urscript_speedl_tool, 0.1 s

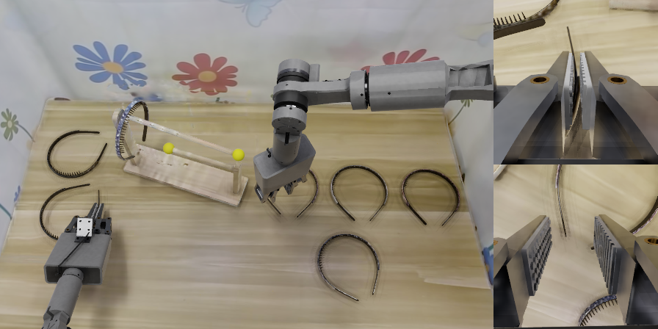R 68 783 370, 3 99 14, 89 -9 44, 30. L -323 848 354, -9 53 84, 99 16 0, 4. Camera 878, 0 87 49, 100 0 0

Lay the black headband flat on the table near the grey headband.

speedl(in_tool([0.000, 0.000, 0.000, 0.00, 0.00, 0.00]), a=5) # right
rq_move(153) # right
speedl(in_tool([-0.042, 0.001, 0.012, -0.01, 0.00, -0.04]), a=5) # left
rq_move(255) # left
